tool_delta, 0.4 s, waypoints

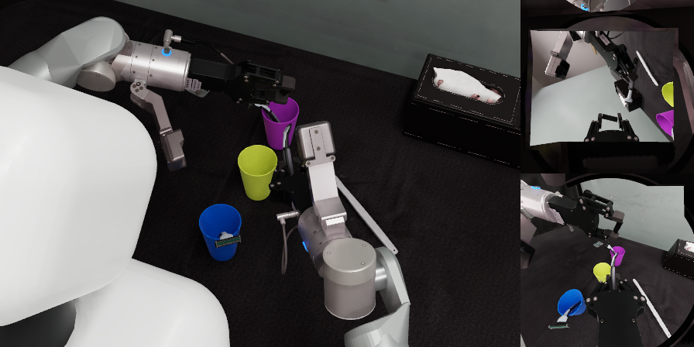R 41 791 606, -23 35 91, 97 4 23, 12. L 30 708 680, 98 20 -8, -17 94 28, 39. Camera 938, 0 80 60, 100 0 0

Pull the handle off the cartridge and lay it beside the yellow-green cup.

R435533533500476498488 L502502500500500492461
